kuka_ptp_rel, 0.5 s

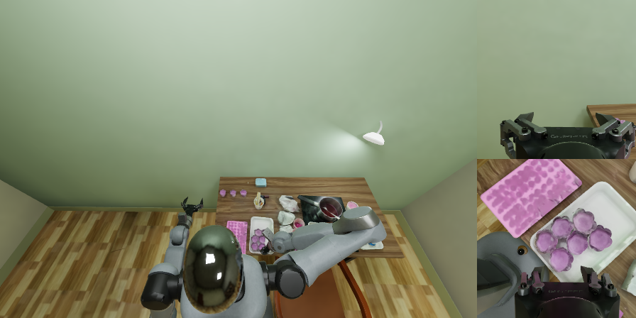R joints -129 -27 41 142 95 -22 35, 218 -209 86, 21 17 -96, 64 -77 1, 61. L joints 85 -77 -34 -115 -12 26 5, 543 228 168, 95 -14 -29, -15 -99 -1, 102. Camera -98 -64 1289, 65 -2 -76, -6 -100 -3

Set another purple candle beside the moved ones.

R: PTP_REL {A1 -12.10, A2 -6.03, A3 7.20, A4 -5.08, A5 0.84, A6 5.60, A7 1.80}
R: GRIP(61.4)
